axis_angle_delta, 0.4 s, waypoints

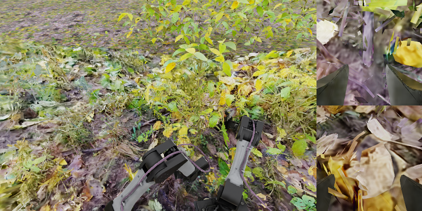R 540 -449 38, 79 56 -26, 57 -82 -4, 82. L 243 -100 35, 70 14 -70, 21 -98 1, 46. Camera -197 80 987, 71 -10 -69, -14 -99 0

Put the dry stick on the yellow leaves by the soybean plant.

right position: 0.8 -0.1 -2.7; rotation: -0.69 0.67 -0.27 4.9; gripper: 8.3
left position: 2.0 0.5 -1.6; rotation: 0.68 0.31 -0.66 2.0; gripper: 3.9
